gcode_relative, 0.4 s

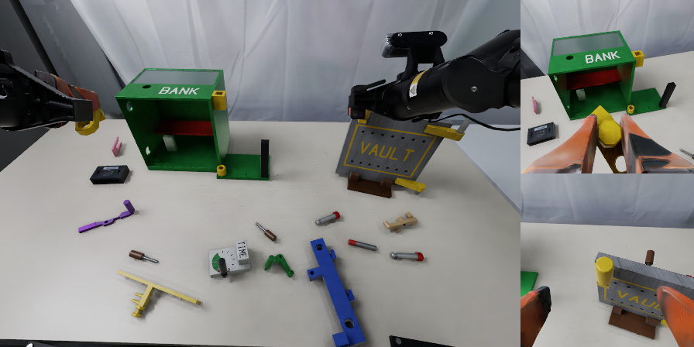R 399 -243 255, 79 0 -61, 0 -100 -1, 99. L 270 222 339, 86 -20 -47, -24 -97 -5, 18. Camera -14 -12 481, 72 0 -70, 0 -100 0

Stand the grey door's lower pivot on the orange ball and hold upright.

T1 G91 G1 X0.0 Y0.0 Z-0.3 A-0.1 B0.2 C-0.1 S99.3
T2 G91 G1 X-0.5 Y-0.8 Z0.5 A0.0 B0.0 C0.0 S0.0
